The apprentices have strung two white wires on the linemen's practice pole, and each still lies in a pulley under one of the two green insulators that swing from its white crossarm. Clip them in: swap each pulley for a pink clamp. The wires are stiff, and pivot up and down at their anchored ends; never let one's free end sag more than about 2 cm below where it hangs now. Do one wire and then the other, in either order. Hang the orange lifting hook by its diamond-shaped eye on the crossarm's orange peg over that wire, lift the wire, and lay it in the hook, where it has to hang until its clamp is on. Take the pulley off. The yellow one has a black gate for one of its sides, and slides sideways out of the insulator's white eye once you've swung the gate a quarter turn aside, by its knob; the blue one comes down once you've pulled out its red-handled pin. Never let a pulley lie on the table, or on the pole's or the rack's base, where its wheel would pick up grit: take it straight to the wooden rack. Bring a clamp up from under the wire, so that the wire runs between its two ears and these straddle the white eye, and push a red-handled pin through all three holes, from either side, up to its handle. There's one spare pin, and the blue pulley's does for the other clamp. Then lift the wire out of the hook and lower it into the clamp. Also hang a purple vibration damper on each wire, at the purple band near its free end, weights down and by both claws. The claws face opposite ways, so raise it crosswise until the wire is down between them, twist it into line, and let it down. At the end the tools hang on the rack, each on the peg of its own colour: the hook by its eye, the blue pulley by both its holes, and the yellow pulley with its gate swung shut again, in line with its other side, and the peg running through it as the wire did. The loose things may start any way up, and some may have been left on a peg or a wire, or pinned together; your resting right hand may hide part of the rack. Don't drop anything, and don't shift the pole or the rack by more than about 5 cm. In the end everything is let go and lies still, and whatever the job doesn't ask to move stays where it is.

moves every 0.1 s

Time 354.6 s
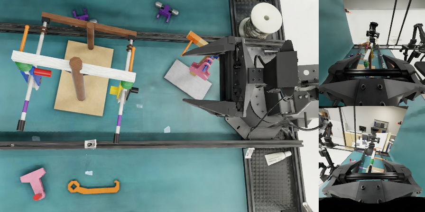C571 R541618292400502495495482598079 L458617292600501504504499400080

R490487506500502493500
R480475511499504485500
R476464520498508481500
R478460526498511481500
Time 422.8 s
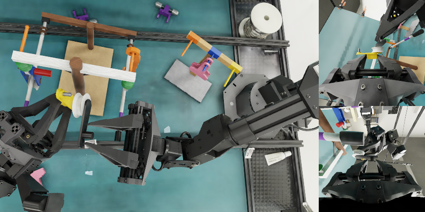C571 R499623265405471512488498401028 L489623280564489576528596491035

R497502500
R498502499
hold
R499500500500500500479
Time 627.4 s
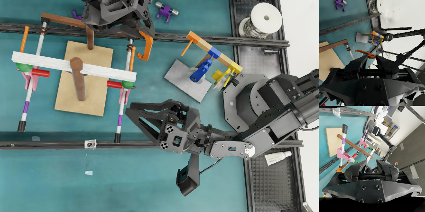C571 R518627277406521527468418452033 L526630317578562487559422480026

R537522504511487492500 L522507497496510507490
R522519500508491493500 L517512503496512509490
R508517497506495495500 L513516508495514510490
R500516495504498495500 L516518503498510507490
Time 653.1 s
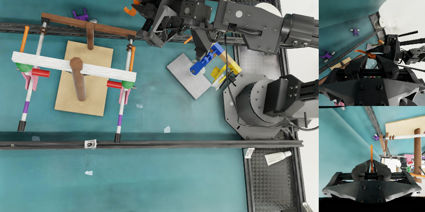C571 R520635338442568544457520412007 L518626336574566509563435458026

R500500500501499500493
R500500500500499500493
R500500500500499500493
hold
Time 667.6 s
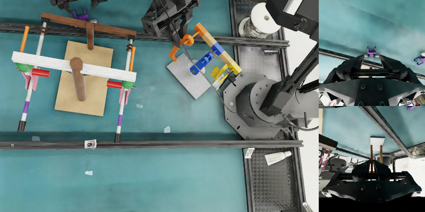C571 R550657327540576450573507569007 L488677356497600505594501535054

R500503500 L498523501500500499500
R500503500 L499527502
R500502500 L498524502
R500501500500500500514 L499519502
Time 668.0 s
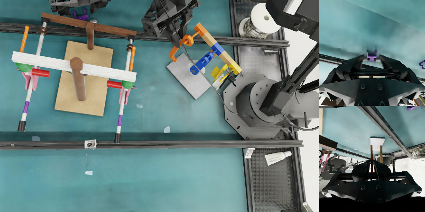C571 R550657327540577450572507569008 L488684356498600505594501535054

R500501500500500500514 L499517501
R500501500500500499511 L500511501
L500505502
R494490507 L499503501
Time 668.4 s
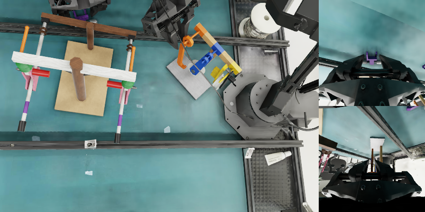C571 R550657328540577450572507569019 L488688356497600505594501535054

R488479514 L499501501
R487482520503499505500 L499501501
R489491524506498509500 L501500501
R495502526508497514500
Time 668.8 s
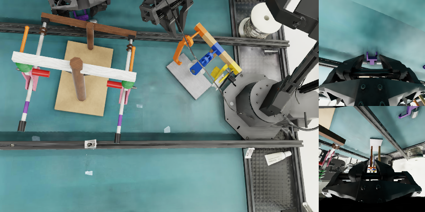C571 R547652333536581454570509571019 L488688356497600505594501535054

R499504526510497518500
R507508525511496519505
R513511524511496519505
R516514523511496518506
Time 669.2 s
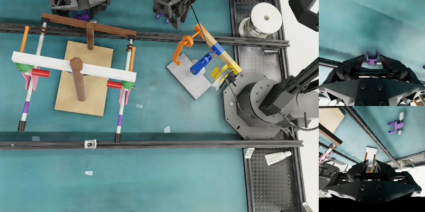C571 R550655341518592467562515577024 L487688356497600505594501535054

R517516523512496518500
R515514525512495518505
R513513526512495518500
R511511527511496518505
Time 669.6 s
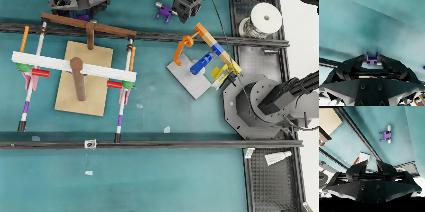C571 R556659349499598481552516584029 L487688356497600504594501535054

R509510528511496518500
R510510526511496518500
R511512525511497518500
R512514521511497518500
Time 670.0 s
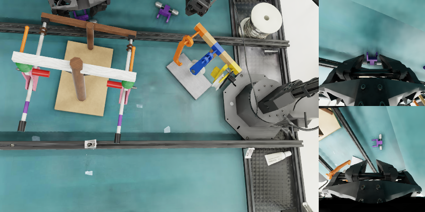C571 R560663358478597495542514590032 L487688356497600504594501535054

R513516518512498517500
R511517515513498516500
R509517514514499516500
R504518514512501514500
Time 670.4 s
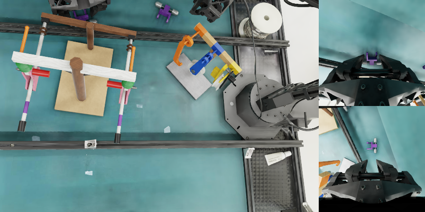C571 R564667362459591509533505594032 L488688356497600505594501535054

R500519514510502511500
R498515510506503507500
R497515506501503503500
R496517503498503501500
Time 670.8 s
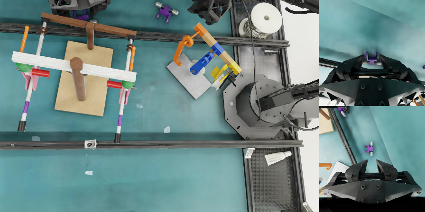C571 R563670366452585518533499594032 L488688356497600505594501535054

R495517502497502500500
R495516501497502500500
R495516500497501499500
R494516500497501499500
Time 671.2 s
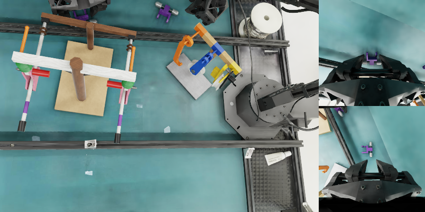C571 R562673367452585519535499594032 L488688356497600505594501535054

R494516500
R495512499
R497510499
R498508499
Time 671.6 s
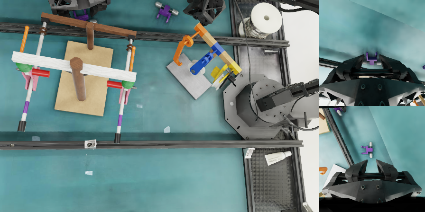C571 R562675367452585519535499594032 L488688356497600505594501535054

R498508498
R498508498
R498508498
R498508498
R498508499
R498506499
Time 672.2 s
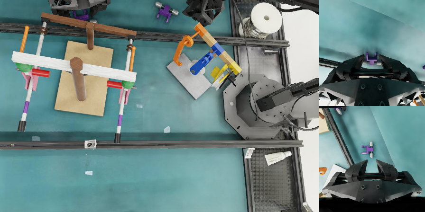C571 R561676366452586518535500594032 L488688356497600505594501535054

R499503500
R499502500
R499502501
R499502500
R499502501
R499502501
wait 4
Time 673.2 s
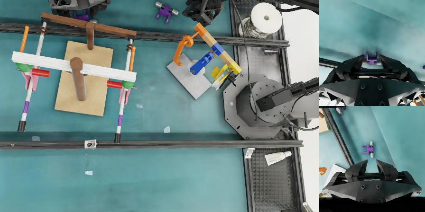C571 R561677366452586517535501594032 L488688356497600505594501535054

hold
hold
hold
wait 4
R496508501 L500501500500500500468
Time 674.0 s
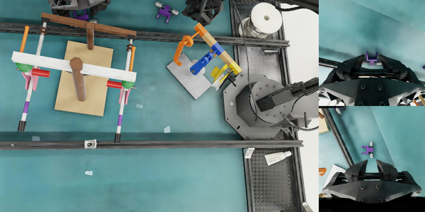C571 R561677367452586517536501593032 L488688356497600505594501535048

R492515503501499500500 L499501501500500500468
R490518502 L499501500500500500480
R493511501 L499500500500500500488
R495508502 L500500500500500500488
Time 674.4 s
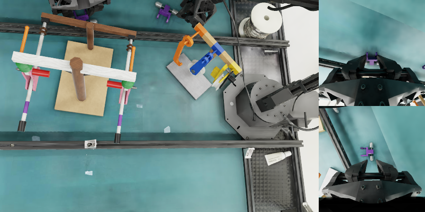C571 R558682368452586517535501594032 L488688356498600505594501535035

R496508502 L499500500500500500488
R495509501 L500500500
R495508501501498500500
R496507501
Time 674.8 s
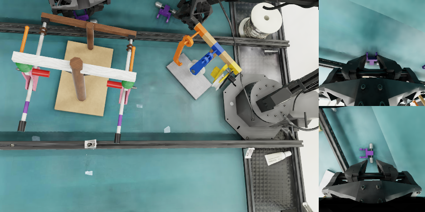C571 R557685368452586517535500594032 L488688356498600505594500535035

R496507500
R496507501
R497505500
R499502499
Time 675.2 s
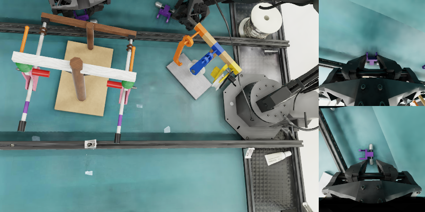C571 R556687369452586517535500594032 L488688356498600505594500535035

hold
hold
hold
hold
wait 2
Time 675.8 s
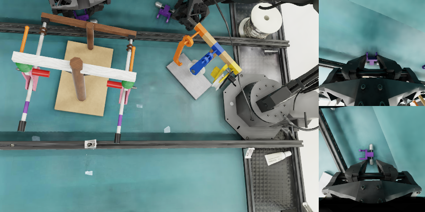C571 R555687369452586517534500594032 L488688356498600505594500535035

hold
R501501500500500500474
R500501499500500500474
R500500499500500500486
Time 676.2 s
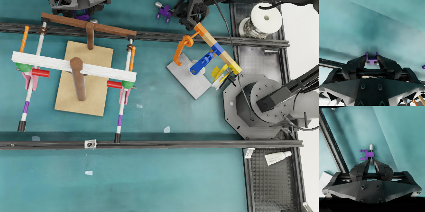C571 R555687369452586518534500594014 L488688356498600505594500535035

R500500499499500500492
R501500499499500500492
R501501500500500500492
hold
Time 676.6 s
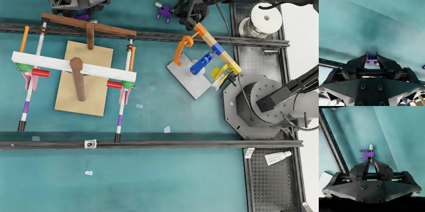C571 R555687369452586517533500594014 L488688356498600505594500535035

hold
hold
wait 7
R501485499 L499486500
R500471499 L499473499
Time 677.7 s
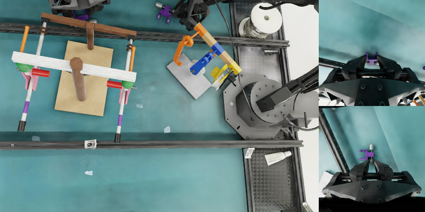C571 R556685368452586516534501594014 L487688356496600504594502535035

R492457499501501501490 L494460498
R484450501503502503490 L491450499500501498490
R475454497504503505490 L482456496
R470458493504504506490 L472469492499502499490
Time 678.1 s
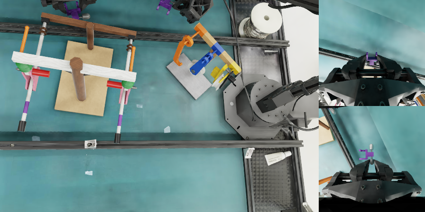C571 R551672366451585518539503592014 L481677354495600502594504534035

R468462491504504507490 L469477489499502500490
R475470495504502506490 L479483492
R477470493503504507490 L478484492501502499490
R475468490502506508490 L473485491500503499490
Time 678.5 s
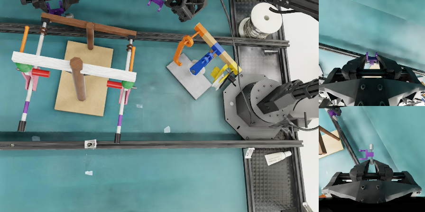C571 R544664363447582522544504590014 L471673350493600501595506531035

R470463485503507509490 L468483490500503499490
R477471489503505507490 L477486494
R479473487504505508490 L477488491501502498490
R479473483502508510490 L473489485502503498490
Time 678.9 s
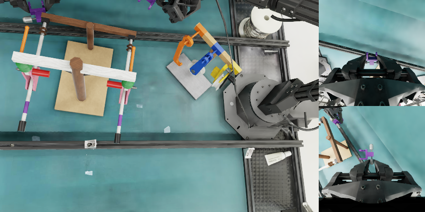C571 R537657357443577528552508585014 L461670347493600500595506529035

R477473477502509512490 L469488483502503498490
R479478475502508513490 L472494478503503497490
R482481476502507513490 L474502474503503497490
R485482479502506513490 L477507471503503497490
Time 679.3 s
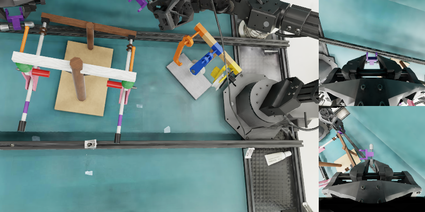C571 R530651349436569534560517578014 L450670339496600503596503527035

R485482479501503514490 L484511468503504498490
R484480480501501516490 L490515466502505498490
R484480480500501517490 L493517465502505498490
R482476476498500519490 L495522469501504498490
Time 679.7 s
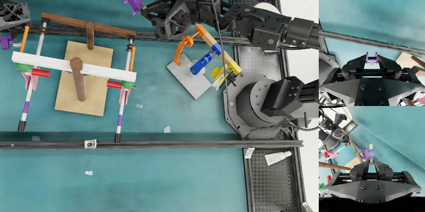C571 R525646342427558536559527576014 L445675328498600505597500523035

R480472472498500520490 L497526474501504499490
R486479481498497515490 L500519484
R492487491499497509490 L501510492
R492483489499494511490 L501514497
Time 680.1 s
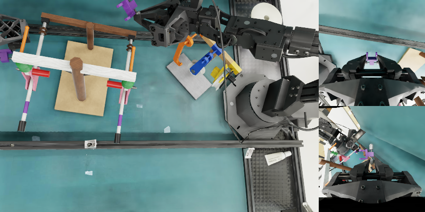C571 R521641335419547535555540574014 L444680323500600507598499520035

R487473481499491516490 L501522498
R488475481501491514490 L501519498
R487472473500488514490 L501516498
R487470467498487515490 L501514498
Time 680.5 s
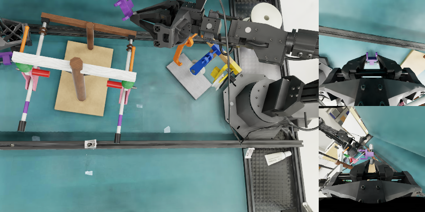C571 R518634330410535528543551575014 L444685323500600507598498520035

R490475473499489512490 L500513498
R491475471497489512490 L500508498
R492474468494488512490 L500506498
R493476471496489511490 L500505498
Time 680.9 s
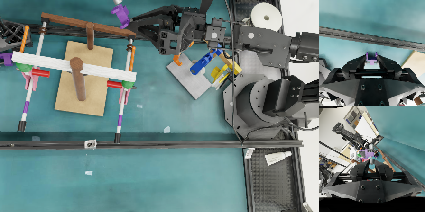C571 R515626321404523515527560576014 L444686323500600507598498520035

R496477469496488510490 L500505498
R498477465493486510490 L500504497
R498480468495487508490 L500504497
R501483465495486507490 L500503498
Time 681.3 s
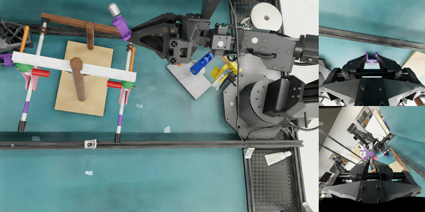C571 R514620311401514501510568573014 L444687323500600507598499520035

R503484461493485506490 L500503498
R503486465494487506490 L500503498
R506493464493486503490 L500502498
R510499460491485501490 L500502498
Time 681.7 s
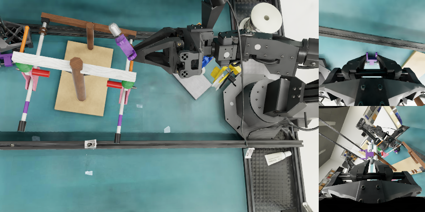C571 R516617300401509486497575566014 L444687323500600507598499520035

R509500465492487500490 L500502498
R511507465493488498490 L500502499
R512514465492488496490 L500502498
R513515467492488495490 L501502499
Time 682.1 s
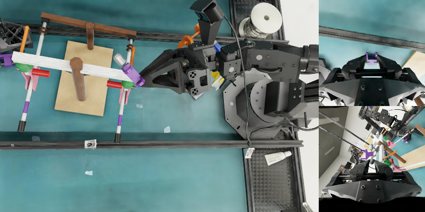C571 R520621289404510472492582557014 L444687323500600506598499520035

R514520469492489493490 L500502499
R515524471492490491490
R514525473493491491490
R515528474493492490490
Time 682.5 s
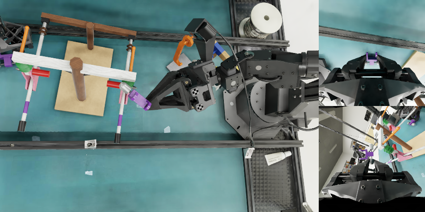C571 R525629280409516462496588547014 L444687323499600506598499520035

R515532476493493488490
R514532479494493487490
R514534481494494486490
R514537483495496484490
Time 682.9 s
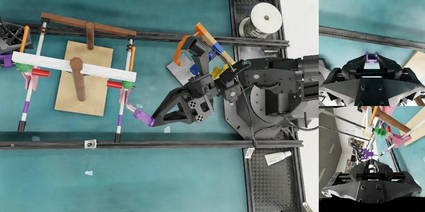C571 R530640274414526455507592539014 L444688323499600506598500520035

R512531486496496486490
R511533488496498484490
R511537490496499481490
R509541493497501479490
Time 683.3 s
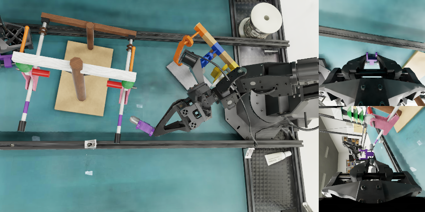C571 R534651271421540453526591533014 L444688323499600506598500520035

R506540497498502478490
R499536503499505479490
R493529507500507482490
R492517506501505488490
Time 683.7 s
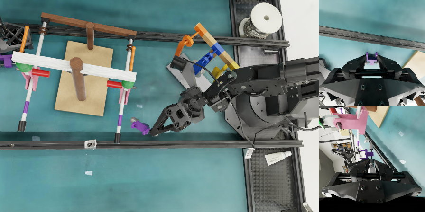C571 R535663273430557458551582526014 L444688323499600506598500520035

R489511505502503492490
R486507505502503494490
R486506504502503495490
R488504502501502497490
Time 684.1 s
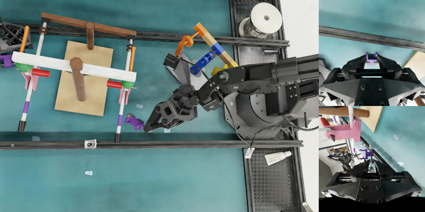C571 R532666275432563462559577524014 L444688323499600506598500520035

R489501500
R489499499
R488498499
R487497499
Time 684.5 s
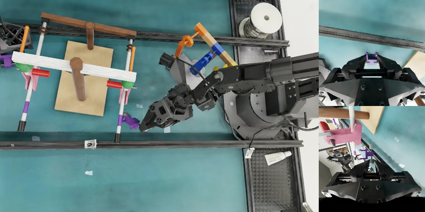C571 R529667275433564463560577524014 L444688323499600506598500520035

R488497499
R491498499
R493499499
R495499500
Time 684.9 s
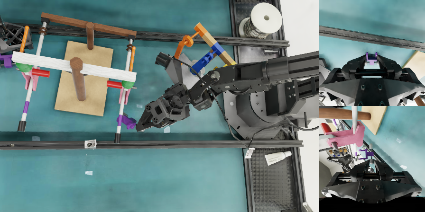C571 R527667275433564462560577524014 L444688323499600506598500520035

R495498500
R495498499
R496498499
R496498499
R496498499
R496498499
R496498499
R496498500
R496498499
R496498499
R496498499
R496498499
R496498499
R497498499
R498499500
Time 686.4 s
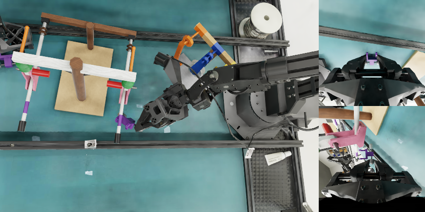C571 R526666275433564462559577524014 L444688323499600506598500520035

hold
hold
hold
R497498500497501501490 L500500500500500500516
R497498500494502501490 L500500499500500500516
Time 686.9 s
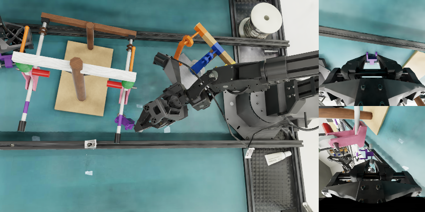C571 R526666275432562461559578523014 L444688323499600506598500520043

R494494499490505505490 L499500500500500500512
R492490497487507509490
R493490496484508510490 L500486499
R493491496483509510490 L500472498
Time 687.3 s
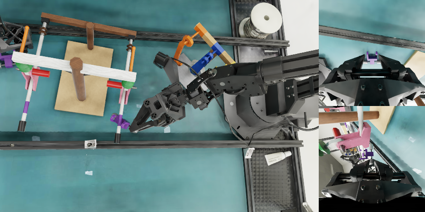C571 R522662274423548458550587508014 L444686322498600506598500520050

R497495498488507506490 L500465498501503499500
R501499499494504502490 L501466498501506499500
R503502499 L499476497502513499500
R504503497 L499484496503518498500
